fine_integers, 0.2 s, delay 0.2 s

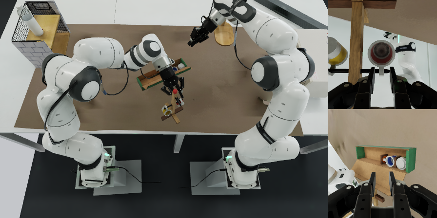R 594 -126 192, -31 64 -71, 30 -64 -71, 26. L 276 -55 147, -77 -47 -43, 53 -85 -1, 27. Camera -203 21 1079, 40 0 -92, 1 -100 0
59412,-12565,19159,-23072,-5207,2212,2573,27576,-5516,14686,23425,6765,-14844,2718

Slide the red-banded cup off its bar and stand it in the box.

59411,-12563,19160,-23072,-5208,2212,2584,27272,-5361,14841,23465,6866,-14622,0
